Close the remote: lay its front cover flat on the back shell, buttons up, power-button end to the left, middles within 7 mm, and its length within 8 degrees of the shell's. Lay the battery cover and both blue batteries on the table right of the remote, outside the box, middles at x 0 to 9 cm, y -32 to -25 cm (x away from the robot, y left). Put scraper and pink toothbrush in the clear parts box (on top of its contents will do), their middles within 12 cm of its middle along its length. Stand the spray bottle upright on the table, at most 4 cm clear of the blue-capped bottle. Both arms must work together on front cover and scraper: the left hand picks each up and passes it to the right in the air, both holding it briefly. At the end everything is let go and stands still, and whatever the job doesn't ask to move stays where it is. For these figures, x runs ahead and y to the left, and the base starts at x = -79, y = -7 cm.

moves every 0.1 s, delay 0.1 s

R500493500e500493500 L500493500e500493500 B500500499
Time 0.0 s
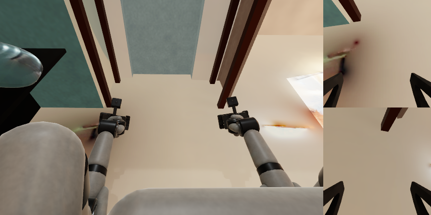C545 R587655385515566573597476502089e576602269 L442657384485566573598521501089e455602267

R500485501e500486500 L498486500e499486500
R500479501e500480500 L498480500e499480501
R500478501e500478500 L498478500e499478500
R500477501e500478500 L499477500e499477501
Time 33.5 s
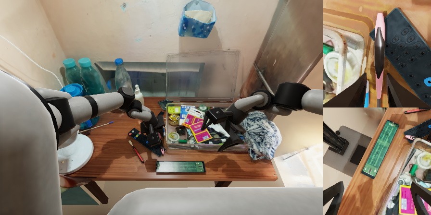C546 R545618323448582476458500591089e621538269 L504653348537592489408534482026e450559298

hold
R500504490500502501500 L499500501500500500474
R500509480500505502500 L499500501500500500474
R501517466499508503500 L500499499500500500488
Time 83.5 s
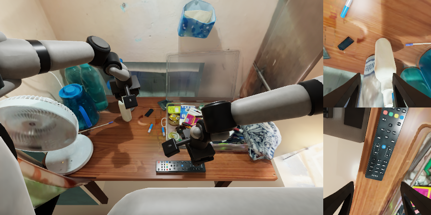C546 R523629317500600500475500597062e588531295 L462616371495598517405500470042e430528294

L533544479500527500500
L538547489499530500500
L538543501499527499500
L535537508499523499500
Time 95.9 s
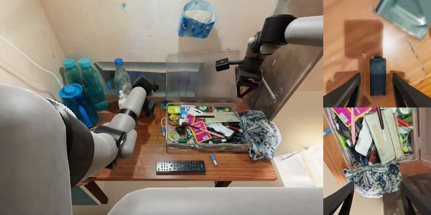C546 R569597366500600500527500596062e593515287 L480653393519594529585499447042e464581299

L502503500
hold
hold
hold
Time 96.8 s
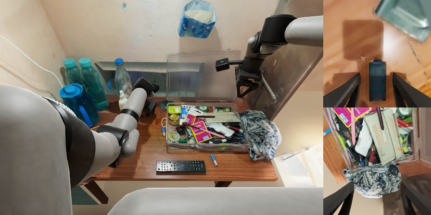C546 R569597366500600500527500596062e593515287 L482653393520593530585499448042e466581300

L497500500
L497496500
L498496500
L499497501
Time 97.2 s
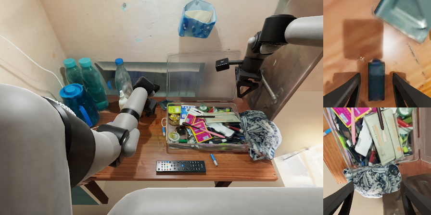C546 R569597366500600500527500596062e593515287 L482653393519594529585499447042e466581300

L499498500
L499498500
hold
L499501500
hold
L500502500
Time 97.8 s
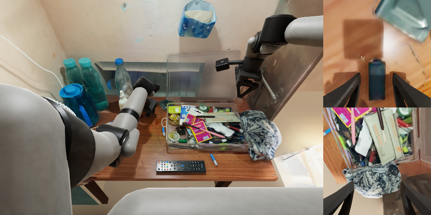C546 R569597366500600500527500596062e593515287 L481654393519594529585499447042e466581300

hold
hold
hold
hold
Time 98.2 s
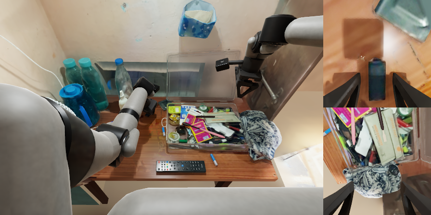C546 R569597366500600500527500596062e593515287 L481654393519594529585499447042e466581300

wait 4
L499500500501500499460
L499499500501500500460
L501499499500500500473
L500499499500500500480
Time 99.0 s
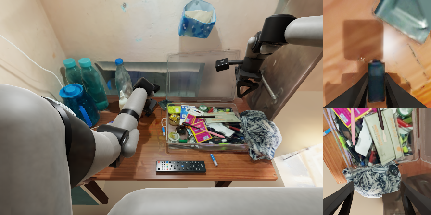C546 R569597366500600500527500596062e593515287 L482654393520594529585499447021e466581299

L500499500500500500480
L500499500500500500480
L500487500
L500475500
L504459498500502499490
L506451495500504499490
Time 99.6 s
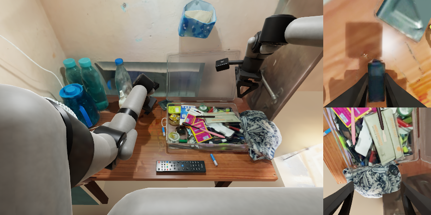C546 R569597366500600500527500596062e593515287 L481648392519594529585499447021e463581299

L521455483501514500490
L534465470501523500490
L544485457500529500490
L540497453500530501490
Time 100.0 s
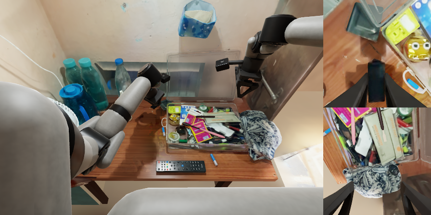C546 R569597366500600500527500596062e593515287 L493632384526593525570500428021e453581296

L541501452500530500490
L544501450499531500490
L543500450499531500490
L542497451500532500490
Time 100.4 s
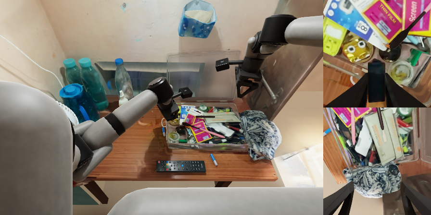C546 R569597366500600500527500596062e593515287 L514634360534594509528499404021e444579292

L541495452501532500490e493482505
L540496451501533501490e498482508
L539495451501533500490
L539494451501533500490
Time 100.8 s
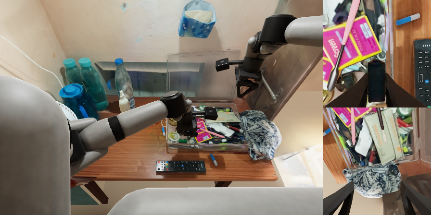C546 R569597366500600500527500596062e593515287 L528634341535593495487500401021e443574293

L539496449501534500490
L541495449501535500490
L535512457501530500490
L528530465501526500490
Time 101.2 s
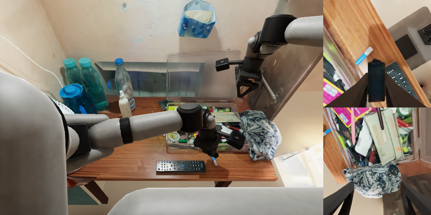C546 R569597366500600500527500596062e593515287 L544634320530593481443501418021e447572296

L515538479500515501490
L508538489499506500490
L505526498
L504516497
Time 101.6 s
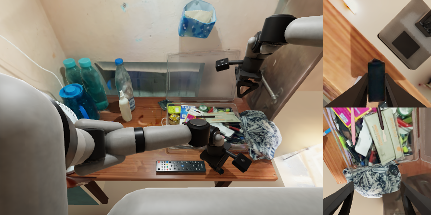C546 R569597366500600500527500596062e593515287 L548649313525594476429500429021e454576296

L504509498
L503509499
L502506499
L502502499
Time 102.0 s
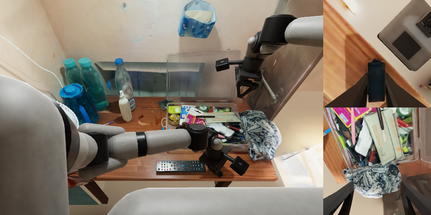C546 R569597366500600500527500596062e593515287 L548653313525594476429501430021e455578295

L504499499
L503499499
L503499499
L502500499
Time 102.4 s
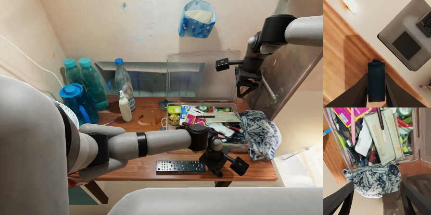C546 R569597366500600500527500596062e593515287 L549653313525594476429501430021e455578295

hold
hold
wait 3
L500499500500500500514
L500499500500500500513
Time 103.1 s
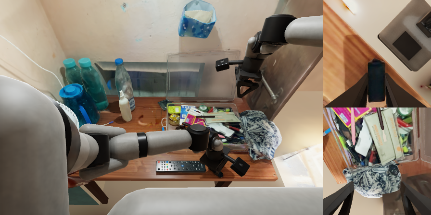C546 R569597366500600500527500596062e593515287 L549653313525594476429501430022e456578295

L500499500500500500512
hold
hold
hold
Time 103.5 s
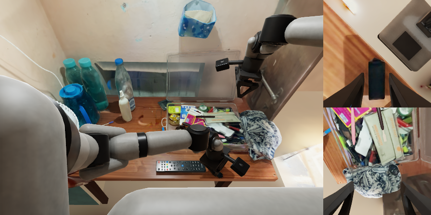C546 R569597366500600500527500596062e593515287 L549653313525594476429501430033e455578295

hold
L500491500
L500482500
L500470500
L496465502
L486459509499493499500
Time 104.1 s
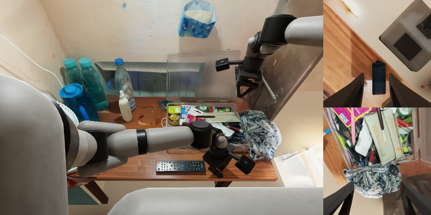C546 R569597366500600500527500596062e593515287 L551645312526593476428502430033e454576295

L477456517498487496500
L461474532497477493500
L451494538495471490500
L443506539493469489500
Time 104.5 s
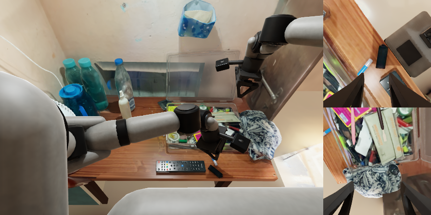C546 R569597366500600500527500596062e593515287 L543630321540589481445507417033e442572293

L442508536493471490500
L446502539495476491500
L448501538496481492500
L447501540497484494500
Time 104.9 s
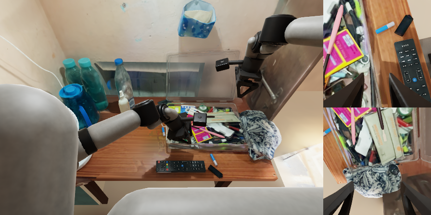C546 R569597366500600500527500596062e593515287 L522631338558581493481505402033e428575282

L445503540497486495500
L445505541497488496500
L446506540497489496500
L464522525497493497500
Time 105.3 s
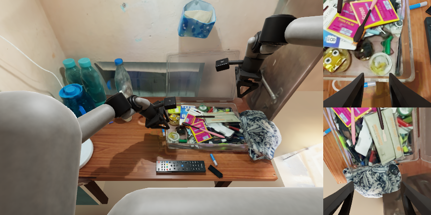C546 R569597366500600500527500596062e593515287 L498632358565576504502503400033e424576278

L481537512498496498500
L498534500
L502522499
L501505503
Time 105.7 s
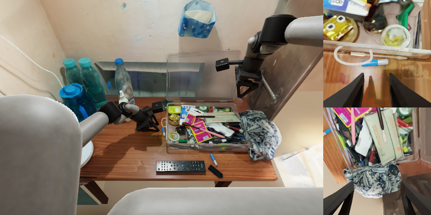C546 R569597366500600500527500596062e593515287 L493646359566575504506500400033e426579278

L500498504
L498497503
L498497503
L498497503
L498497503
L498497503
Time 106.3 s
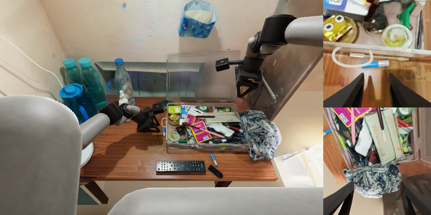C546 R569597366500600500527500596062e593515287 L493646360567574504506500400033e427580278

L499498502
hold
hold
hold
L500499500500500501531
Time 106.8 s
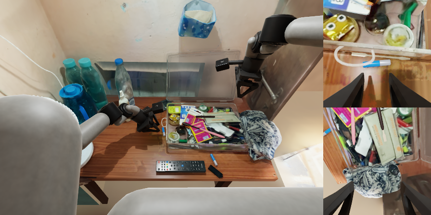C546 R569597366500600500527500596062e593515287 L493646360567574504506501400033e427580278

L500499500500500500531
L500498500500501500519
hold
hold
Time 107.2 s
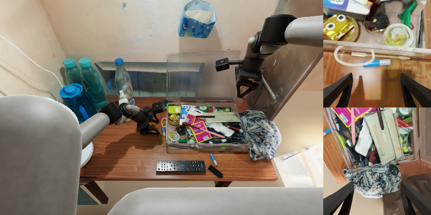C546 R569597366500600500527500596062e593515287 L493646360566575504506501400063e427580278

hold
hold
L506507500500499493500
L512513500500499487500
L515518497499499484500
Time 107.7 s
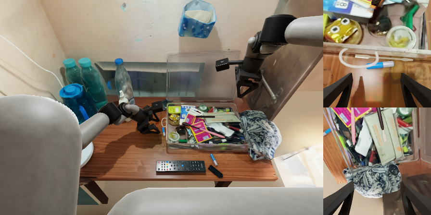C546 R569597366500600500527500596062e593515287 L494646363572569506506503400063e430582278

L518519494499500484500
L514513497500499489500
L510508499500499494500
L505503500
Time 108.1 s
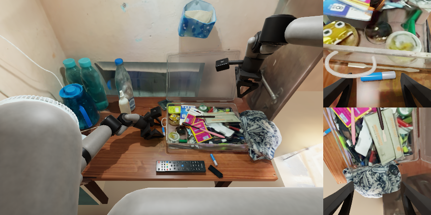C546 R569597366500600500527500596062e593515287 L499652361582557506506501400063e435588278

hold
hold
hold
hold
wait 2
